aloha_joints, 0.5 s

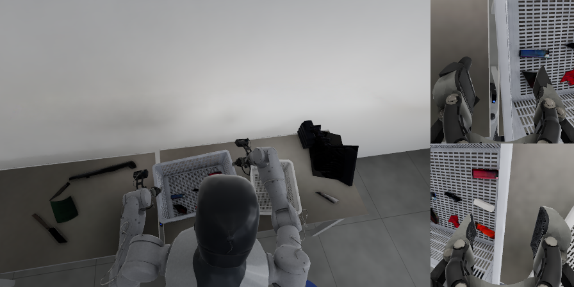R joints -35 -76 63 -70 -42 4 85, 554 -94 174, 23 44 -87, 36 -87 -34, 69. L joints 96 -68 -105 -129 59 21 -85, 361 346 175, 51 -2 -86, 26 -95 18, 68. Camera -101 22 1428, 53 2 -85, 7 -100 2
[1.668, -1.183, -1.835, -2.251, 1.023, 0.361, -1.489, 0.56, -0.614, -1.328, 1.093, -1.213, -0.727, 0.078, 1.477, 0.57]

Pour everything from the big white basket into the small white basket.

[1.688, -1.113, -1.763, -2.270, 1.025, 0.514, -1.490, 0.52, -0.566, -1.319, 0.975, -1.166, -0.648, 0.128, 1.410, 0.52]
